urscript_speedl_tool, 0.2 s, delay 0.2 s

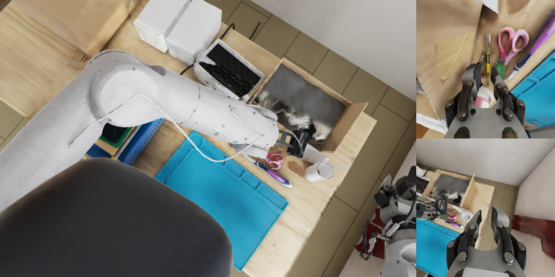R 403 694 53, 25 58 78, 95 2 -32, 21. L 157 914 185, 22 97 12, -29 18 -94, 17. Camera 941, 0 98 21, 100 0 0

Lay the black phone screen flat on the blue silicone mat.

speedl(in_tool([0.000, 0.000, 0.000, 0.00, 0.00, 0.00]), a=5) # right
rq_move(212) # right
speedl(in_tool([-0.002, -0.001, 0.017, 0.00, 0.00, 0.00]), a=5) # left
rq_move(217) # left
